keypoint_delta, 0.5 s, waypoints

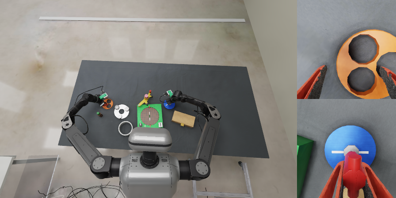R 196 1149 422, -6 98 18, 92 -2 38, 22. L -422 1204 447, 27 94 21, 59 1 -81, 75. Camera 1225, 0 93 37, 100 0 0

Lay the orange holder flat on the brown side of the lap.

R501500500518500508479500492 L507508501477499530527501466
